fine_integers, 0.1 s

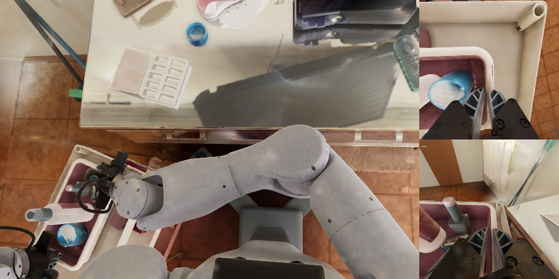R 206 438 97, 30 77 -55, 93 -35 2, 5. L -11 523 89, 0 0 -100, -94 35 0, 5. Camera 146 -3 877, 18 19 -97, 5 -98 -18
20559,43826,9670,-19564,-13660,-10649,520,-1134,52341,8880,-17851,25851,57,504

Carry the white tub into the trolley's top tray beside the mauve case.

20450,43718,8965,-19631,-13562,-10500,0,-1229,52321,8370,-17826,25869,79,0
